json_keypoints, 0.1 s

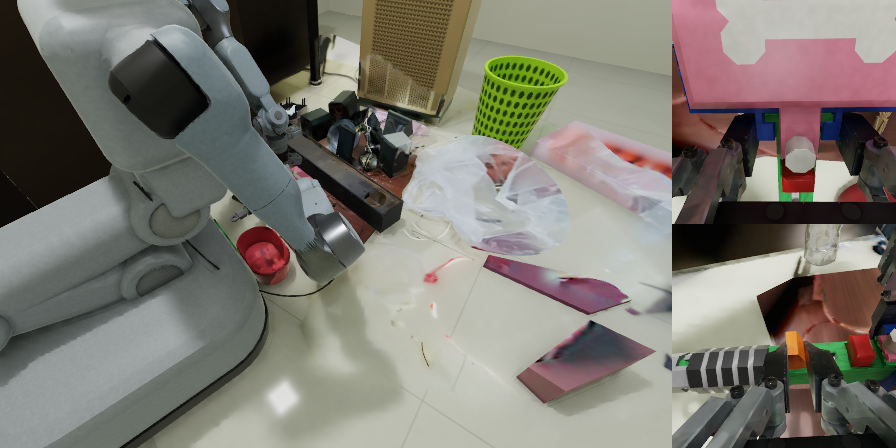R 260 171 114, -3 83 -55, 100 4 1, 13. L 341 177 78, 2 1 -100, 4 -100 -1, 48. Camera -97 -660 893, 43 53 -74, 77 -63 0
{"right": {"points": [263.0, 70.5, 179.6, 243.1, 170.0, 113.5, 276.5, 171.3, 113.7]}, "left": {"points": [338.3, 176.3, 198.5, 342.0, 143.2, 78.3, 339.4, 211.2, 78.7]}}

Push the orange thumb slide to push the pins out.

{"right": {"points": [262.7, 68.9, 178.1, 249.8, 168.2, 111.2, 269.7, 168.9, 111.4]}, "left": {"points": [338.2, 176.3, 198.5, 341.2, 164.5, 78.4, 340.2, 189.7, 78.6]}}
